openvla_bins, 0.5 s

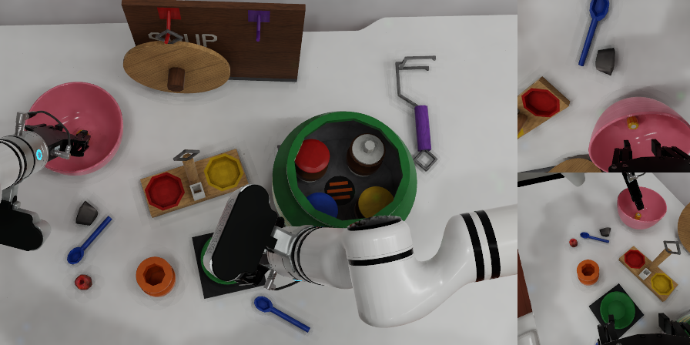R -18 95 892, -38 5 92, 38 -90 21, 61. L -282 -57 1028, 12 -22 97, -97 -25 6, 34. Camera 1040, 0 -31 -95

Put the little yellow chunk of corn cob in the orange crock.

174 113 118 132 139 139 255 127 127 134 128 129 121 137
